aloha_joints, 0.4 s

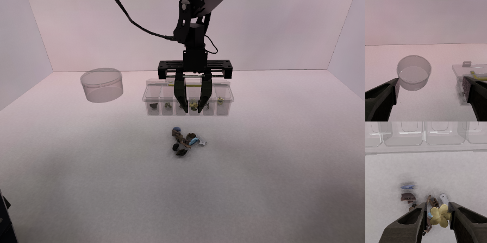R joints 40 28 10 -2 52 45, 317 -9 79, 0 -1 -100, -1 -100 1, 21. L joints -5 -55 61 -5 19 0, 270 268 335, 90 -12 -42, -9 -99 10, 69. Camera -101 11 337, 81 1 -59, 1 -100 -1
[-0.087, -0.964, 1.058, -0.087, 0.335, -0.003, 1.00, 0.707, 0.497, 0.167, -0.037, 0.907, 0.783, 0.31]

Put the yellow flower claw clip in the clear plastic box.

[-0.087, -0.964, 1.058, -0.087, 0.335, -0.003, 1.00, 0.703, 0.502, 0.157, -0.037, 0.912, 0.709, 0.20]
